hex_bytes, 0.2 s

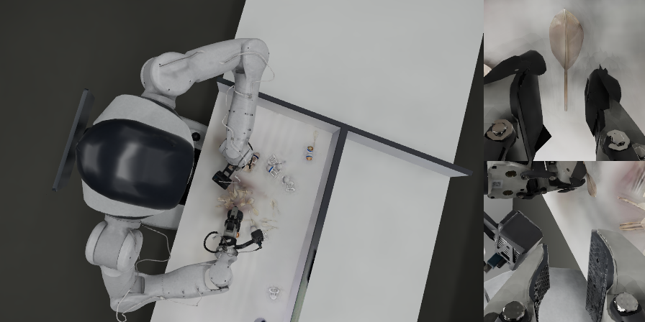R -29 1343 -56, 20 39 90, 9 91 -41, 21. L -35 1437 138, -5 100 -5, -79 -1 61, 22. Camera 1462, 0 100 10, 100 0 0

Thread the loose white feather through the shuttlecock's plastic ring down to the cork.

800800800800800800D3F7C680982F800800800D37
